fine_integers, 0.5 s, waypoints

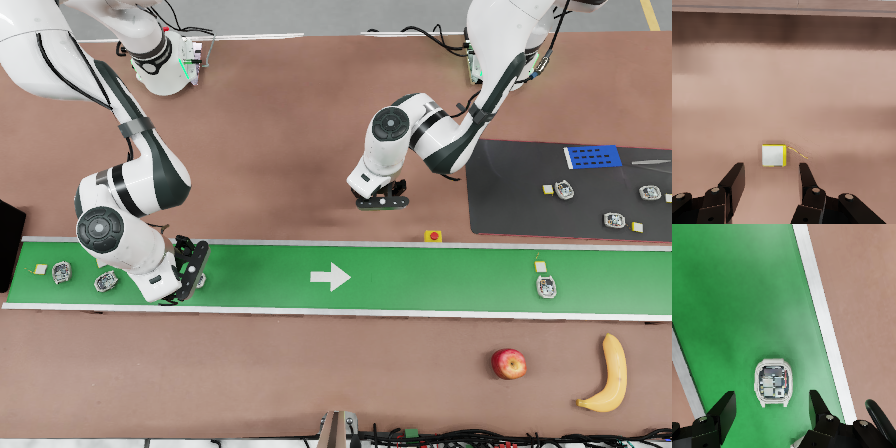R 659 -341 139, 0 0 -100, 96 -28 -1, 66. L 435 115 58, 0 1 -100, 2 -100 -1, 49. Camera 859 22 1055, -33 -1 -94, 0 100 -2
65855,-34093,13875,-25090,-18804,7,6559,43461,11468,5789,-31360,-272,37,4913

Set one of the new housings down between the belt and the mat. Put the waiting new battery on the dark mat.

65607,-34120,11456,-25127,-18827,-51,6606,43199,11406,3297,-31423,-234,-1,4852
